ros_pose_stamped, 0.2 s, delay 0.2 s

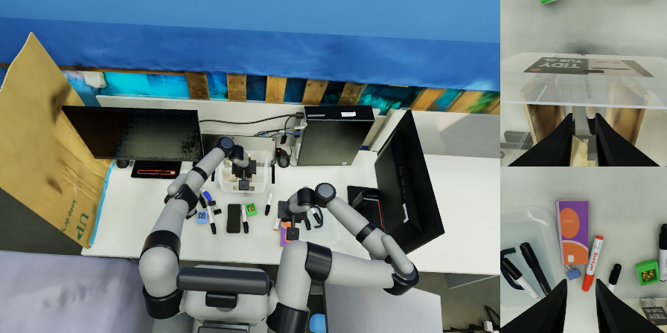R 306 -188 178, -1 1 -100, 3 100 1, 24. L 529 -7 97, 3 -2 -100, -5 100 -2, 19. Camera -107 -45 1202, 53 1 -85, 5 -100 2
right_pose: {position: {x: 0.3059, y: -0.1885, z: 0.1784}, orientation: {x: -0.013, y: -1.000, z: -0.005, w: 0.004}}
right_gripper: {position: 0.0242}
left_pose: {position: {x: 0.5294, y: -0.0067, z: 0.0966}, orientation: {x: -0.026, y: 1.000, z: -0.009, w: 0.013}}
left_gripper: {position: 0.0190}

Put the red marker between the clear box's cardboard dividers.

right_pose: {position: {x: 0.3102, y: -0.1914, z: 0.1813}, orientation: {x: -0.018, y: -1.000, z: -0.003, w: -0.002}}
right_gripper: {position: 0.0253}
left_pose: {position: {x: 0.5098, y: 0.0373, z: 0.1595}, orientation: {x: -0.022, y: 0.999, z: -0.004, w: 0.029}}
left_gripper: {position: 0.0185}
